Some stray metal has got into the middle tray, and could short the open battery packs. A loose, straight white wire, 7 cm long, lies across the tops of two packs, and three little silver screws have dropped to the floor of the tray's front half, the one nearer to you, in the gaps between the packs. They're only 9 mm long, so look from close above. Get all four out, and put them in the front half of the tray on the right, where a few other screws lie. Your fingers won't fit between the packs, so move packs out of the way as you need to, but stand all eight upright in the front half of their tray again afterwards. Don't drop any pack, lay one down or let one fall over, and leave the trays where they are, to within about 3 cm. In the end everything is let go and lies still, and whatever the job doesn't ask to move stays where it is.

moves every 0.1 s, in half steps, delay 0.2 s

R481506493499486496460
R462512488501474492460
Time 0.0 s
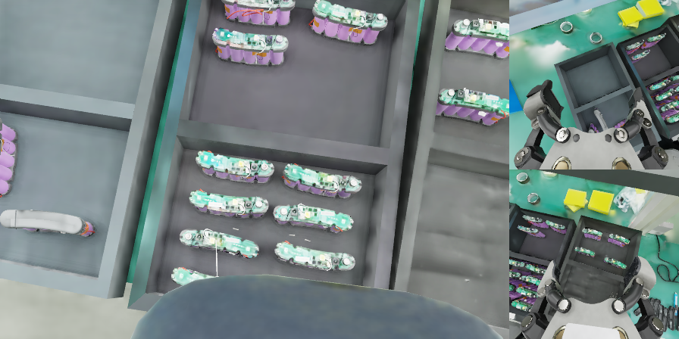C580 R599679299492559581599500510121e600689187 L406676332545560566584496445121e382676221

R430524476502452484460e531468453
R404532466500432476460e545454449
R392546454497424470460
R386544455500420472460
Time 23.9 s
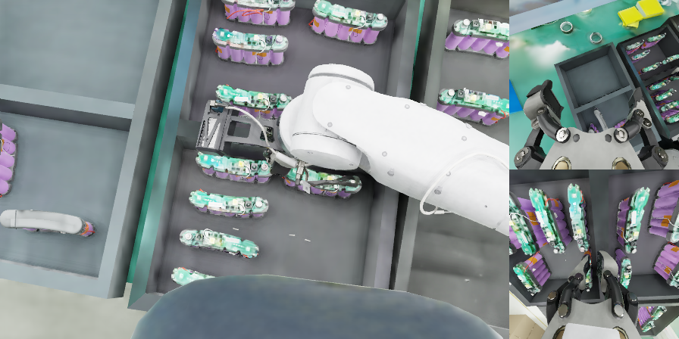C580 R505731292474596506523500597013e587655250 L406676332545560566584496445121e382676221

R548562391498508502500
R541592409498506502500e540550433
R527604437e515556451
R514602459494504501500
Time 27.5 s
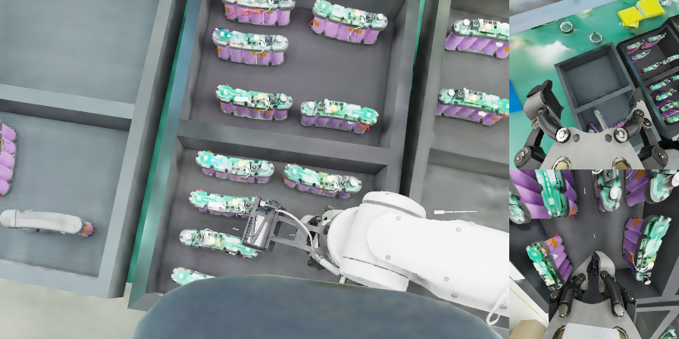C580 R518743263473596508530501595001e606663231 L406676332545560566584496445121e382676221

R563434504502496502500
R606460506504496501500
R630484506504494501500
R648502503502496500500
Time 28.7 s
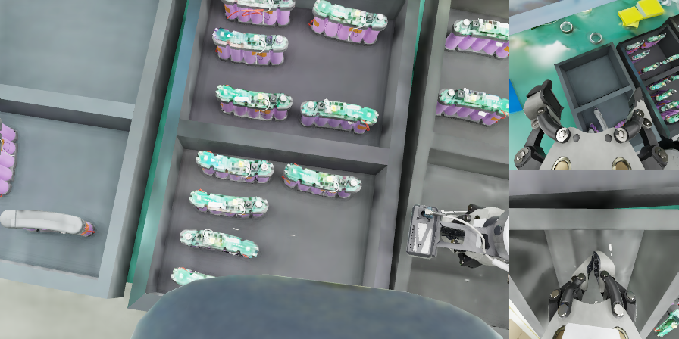C580 R571749263468595506519499598001e624650200 L406676332545560566584496445121e382676221

R499536496
R500516498500500500521
R500506498500498500521
R500502500500500500516
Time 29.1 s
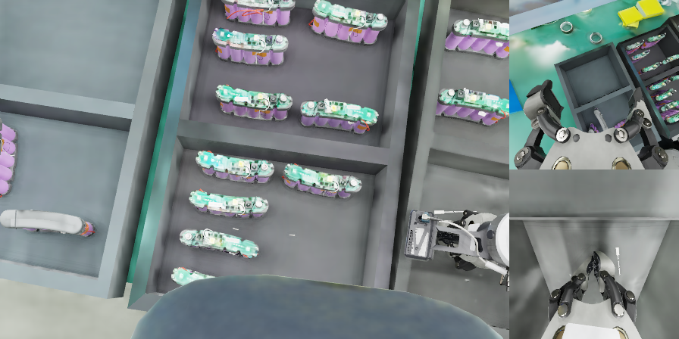C580 R572759263468595505519501598003e623654203 L406676332545560566584496445121e382676221

hold
hold
hold
hold
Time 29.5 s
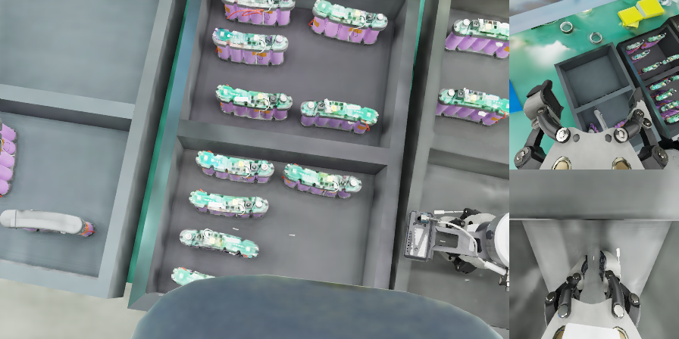C580 R572760263468595505518501598021e623654203 L406676332545560566584496445121e382676221

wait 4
R500476500500500500491
R498452500500500500491
R481406507502498500494
R465376509
R423382514506494499500
R395404514506492497500
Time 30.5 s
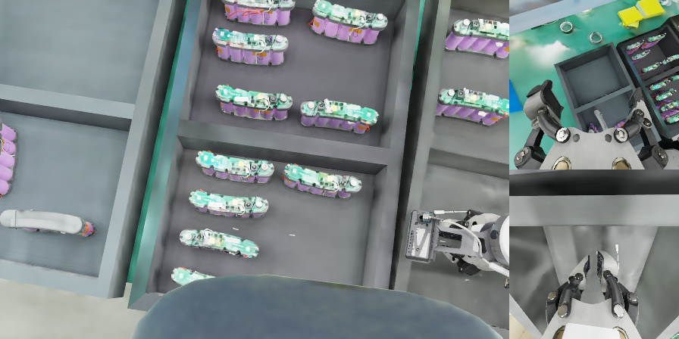C580 R569748261469595503519503598013e624651201 L406676332545560566584496445121e382676221

R360440511502490500500
R348468513502488500500
R341492508502486500500e437572605
R339506507502488500500e419580604
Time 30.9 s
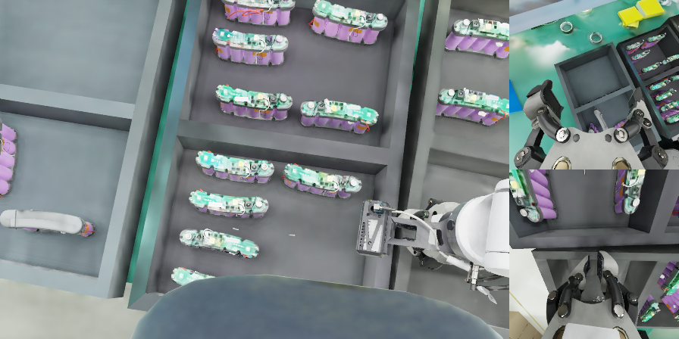C580 R549733264471596504516501599013e621652210 L406676332545560566584496445121e382676221

R351546503501490504500
R371578502500490502500
R418604494498494500500
R451610495
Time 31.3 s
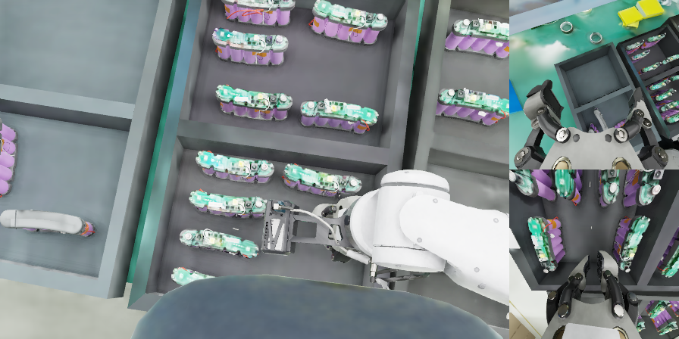C580 R520738266472596504510499599013e607665228 L406676332545560566584496445121e382676221

R483586495
R493558495
R498526498
R500508498e495510495
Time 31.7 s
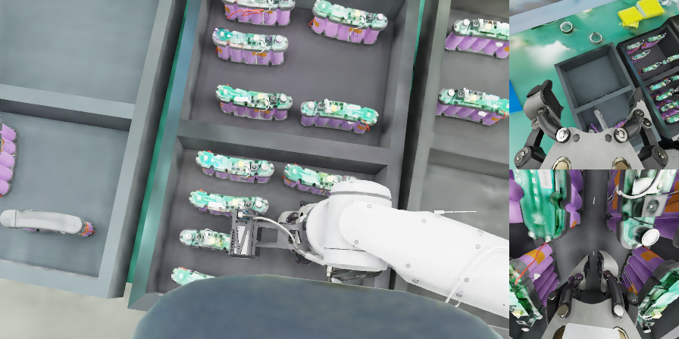C580 R511756266471596502508500600013e597674232 L406676332545560566584496445121e382676221

hold
hold
hold
hold
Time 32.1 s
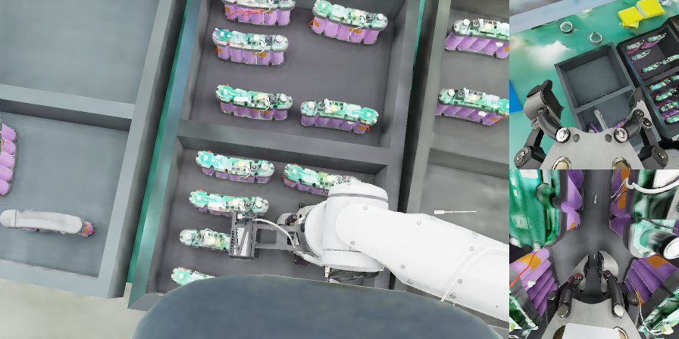C580 R511759265471596502508500600013e596676231 L406676332545560566584496445121e382676221

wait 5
R502510500
R502518500
R502518498
R501512496
R500508498498500498493
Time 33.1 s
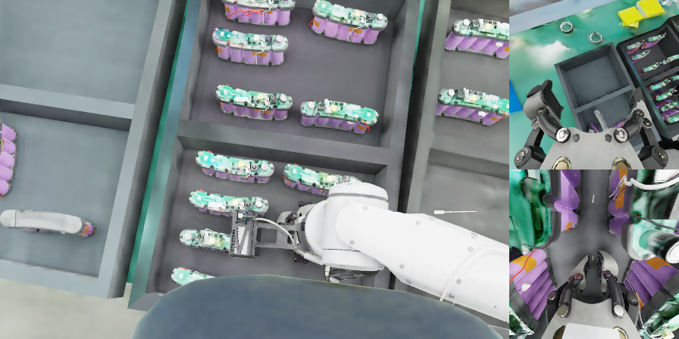C580 R511760266471596503508500600013e596676231 L406676332545560566584496445121e382676221

R502506498498500498493
R500504500500500500491
R502504500
R502504498
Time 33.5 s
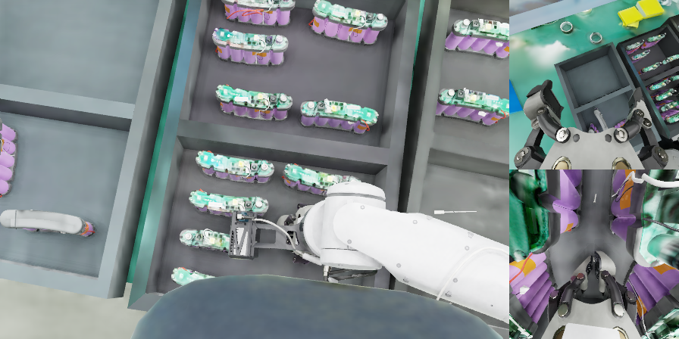C580 R511761266472596502508500600002e595677231 L406676332545560566584496445121e382676221

R504504497
R502504498
R502486498
R502468498
R501434504
R499414506
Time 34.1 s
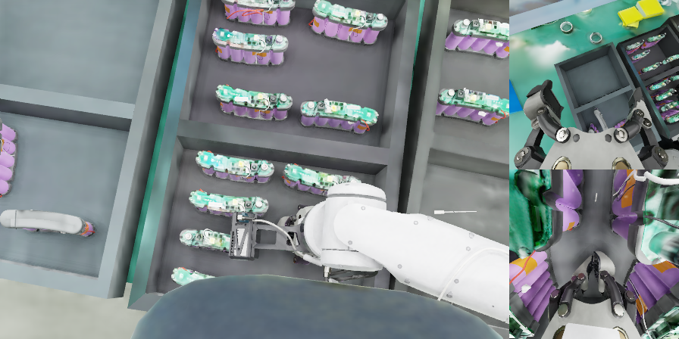C580 R511760265472596501508501600001e596676231 L406676332545560566584496445121e382676221

R499424508
R499444508
R501470506
R499488504
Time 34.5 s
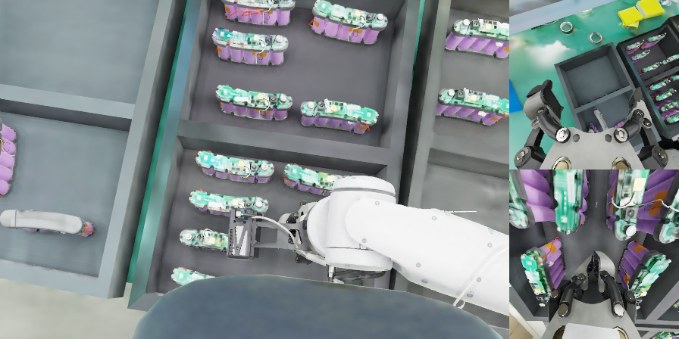C580 R511746265472596501508501600001e598672232 L406676332545560566584496445121e382676221

hold
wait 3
R504476501
R506454501
R538436500502502502500
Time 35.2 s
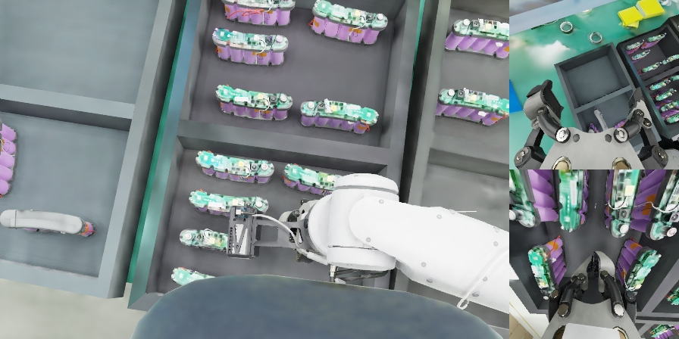C580 R511743265472596501508501600001e600671232 L406676332545560566584496445121e382676221

R570432495500504502500
R614460492500506500500
R638486491502508500500
R651500483500512500500
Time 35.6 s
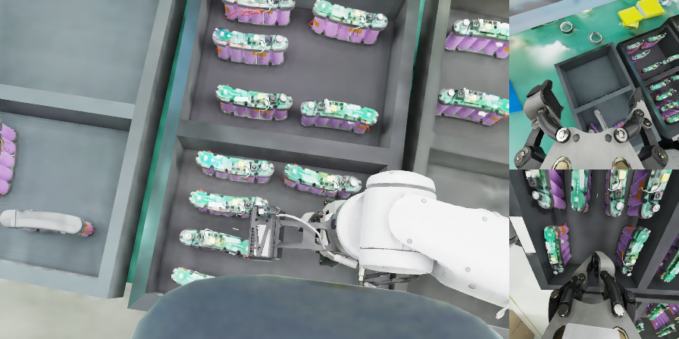C580 R521732263470595501509501600001e608664226 L406676332545560566584496445121e382676221

R651502483500512500500
R649524481500510500500
R645544482500510500500
R620582479498510498500
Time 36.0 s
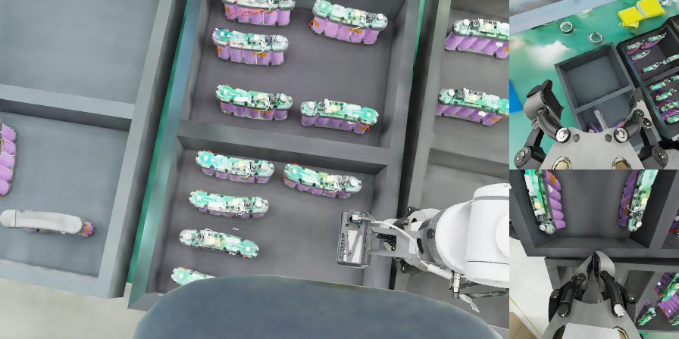C580 R548731261469595504513500599001e622653207 L406676332545560566584496445121e382676221

R592612482498508498500
R550610480
R522598484
R501566492
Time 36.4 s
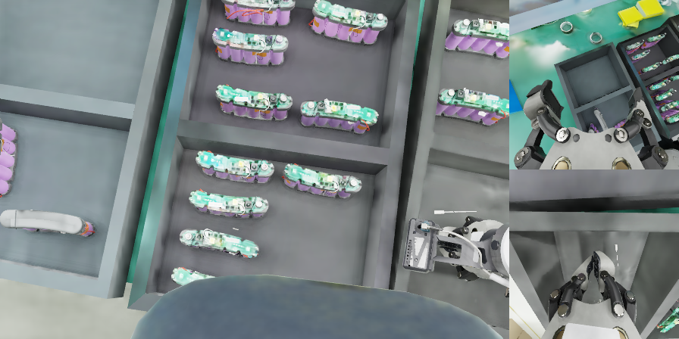C580 R570748259469595507518499598001e625650196 L406676332545560566584496445121e382676221

R499542492
R498518498498500500521e496516499
R498508498498500500521e497512496
R498502498500500502516
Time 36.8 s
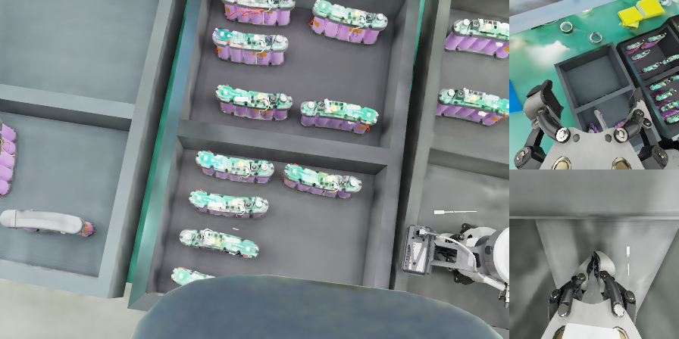C580 R571759258469595506519500598003e623654198 L406676332545560566584496445121e382676221

hold
hold
hold
hold
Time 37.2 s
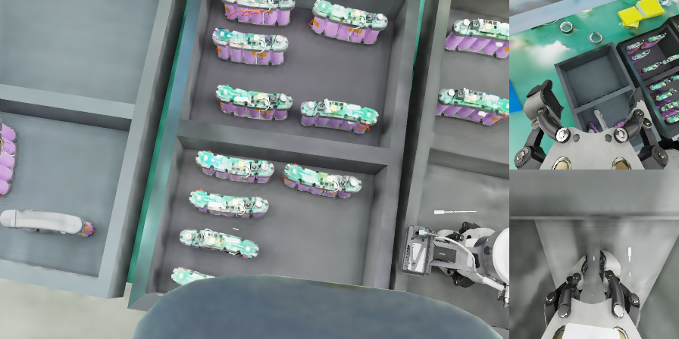C580 R571760257469595506519500598021e623655197 L406676332545560566584496445121e382676221

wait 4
R498478500500500500517
R498454500500500500517
R483414509502500500511
R472386512
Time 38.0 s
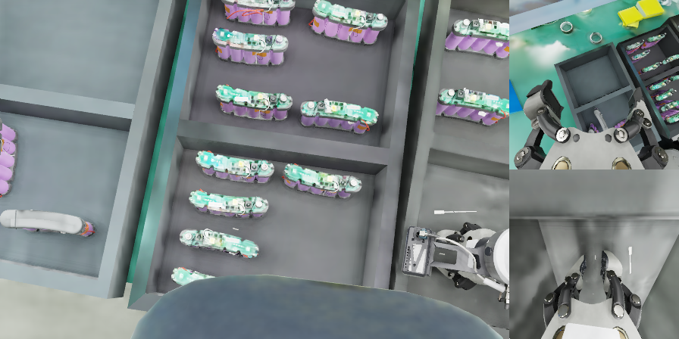C580 R571757257469595505519501598032e623654197 L406676332545560566584496445121e382676221

R433388523502496500500
R407402528502496498500
R373436532504494499500
R360464536504492499500
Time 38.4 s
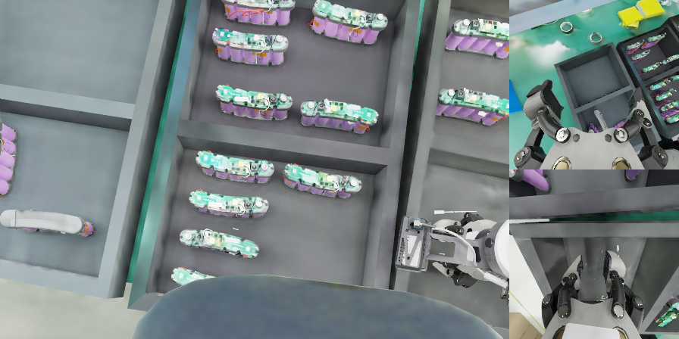C580 R563738259470595504519502598038e624651198 L406676332545560566584496445121e382676221

R349484531500492500500e436578609
R347492530500492500500e418578612
R342496526500494502500
R346498526500494500500
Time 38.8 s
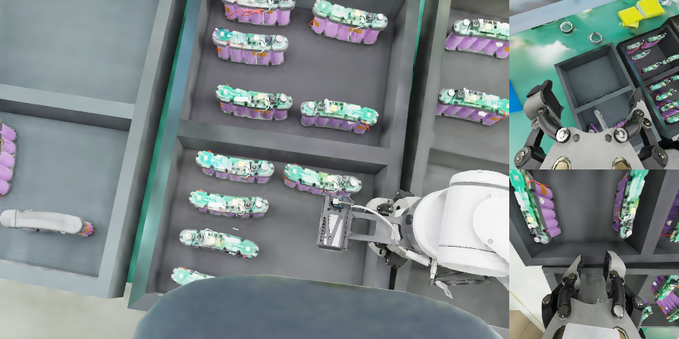C580 R537731266473596504517500599038e615662216 L406676332545560566584496445121e382676221

R349498529500492498500
R349496529500492498500e378508604
R360496526500494498500e383490591
R372496526502494498500
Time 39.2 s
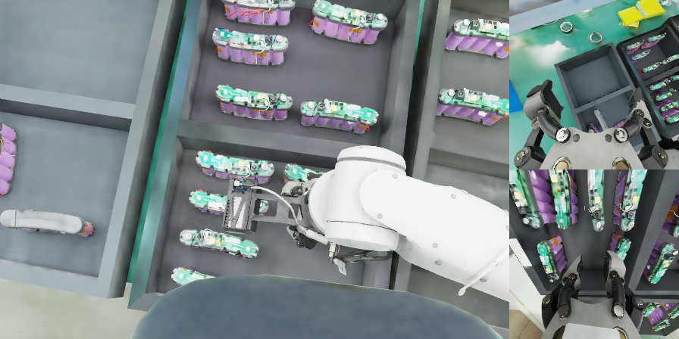C580 R508732272474597503514501599038e594671236 L406676332545560566584496445121e382676221

R410504518
R445512509
R478510503e479478521
R491504497e495476517
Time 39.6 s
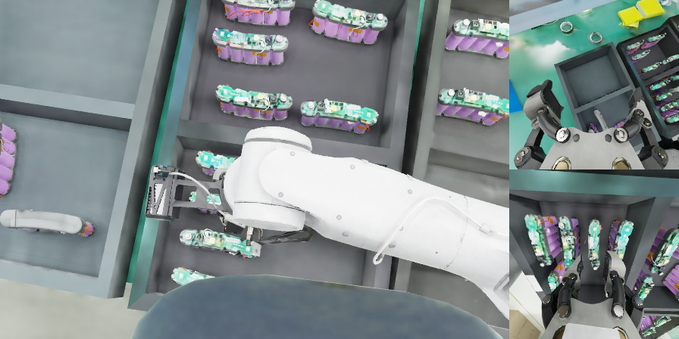C580 R487732277475597503512500599038e576671248 L406676332545560566584496445121e382676221

R503500504
hold
hold
hold
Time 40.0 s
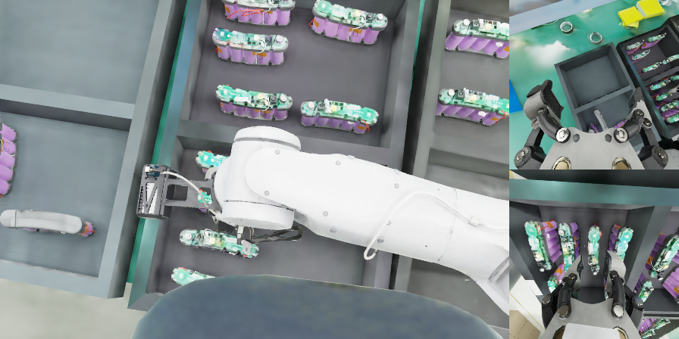C580 R485733277475597502511500599038e574668250 L406676332545560566584496445121e382676221

hold
R502518500
R502538502
R504554499
R504560497e492506499
R501546496e492498503
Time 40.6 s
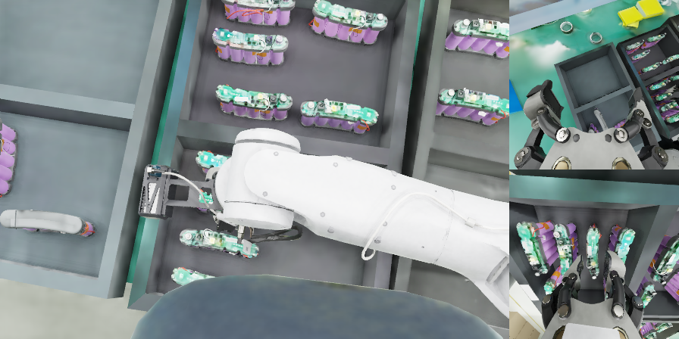C580 R485738277475597503512500599038e573669249 L406676332545560566584496445121e382676221

R504528497
R500508500500500498462
R500502500500500498462
R500502500500500500471
